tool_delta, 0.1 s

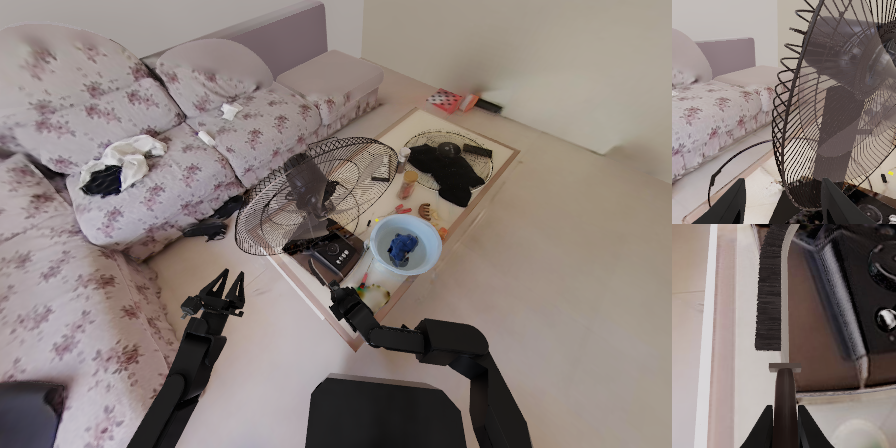R -41 778 174, -48 65 58, 77 0 64, 13. L -286 515 161, 19 -2 98, 98 -1 -19, 40. Base. Camera 908, -4 86 51, 100 4 0

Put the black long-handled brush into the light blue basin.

R503500498500501500487 L500499500500500500499 B500500500
